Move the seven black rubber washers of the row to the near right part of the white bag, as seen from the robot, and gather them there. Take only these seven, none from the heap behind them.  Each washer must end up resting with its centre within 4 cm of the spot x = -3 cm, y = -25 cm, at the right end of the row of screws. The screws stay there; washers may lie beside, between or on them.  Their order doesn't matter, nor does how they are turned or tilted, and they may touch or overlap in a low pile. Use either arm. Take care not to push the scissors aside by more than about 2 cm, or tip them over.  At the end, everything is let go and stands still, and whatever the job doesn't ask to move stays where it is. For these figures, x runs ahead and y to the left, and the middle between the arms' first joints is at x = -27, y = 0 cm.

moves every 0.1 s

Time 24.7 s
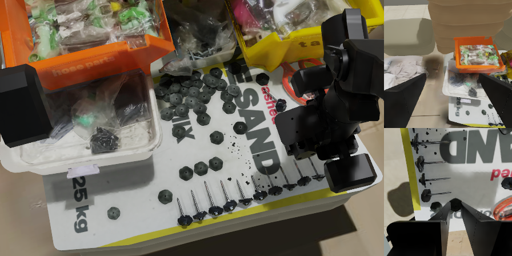C570 R550682309501600495475505597013 L442606297477566571596502529086

hold
hold
R500500500500500500490
hold
R500501501500500500504
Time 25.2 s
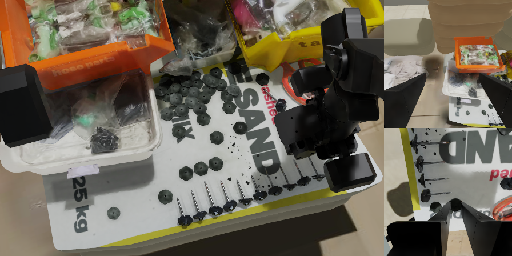C570 R550682309501600495475505597013 L442606297477566571596502529086

R500504500
R500505500
R500505500500500500490
R500505500
R500505499500500500504
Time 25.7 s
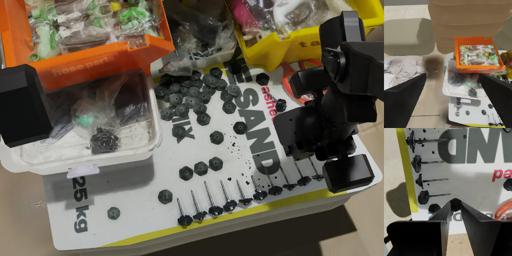C570 R550684309501600495475505597013 L442606297477566571596502529086

R500506498
R500505499
R500503500500500500490
hold
R500500500500500500504
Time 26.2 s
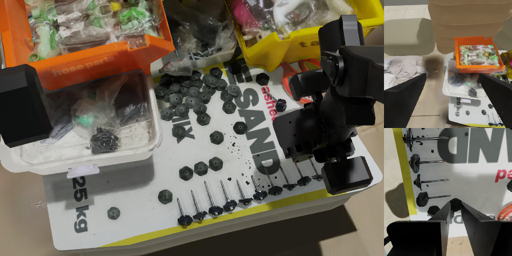C570 R550685309501600495475505597013 L442606297477566571596502529086

hold
R500500499500500500518
R500500500500500500518
R500494500500500500512
R500487500
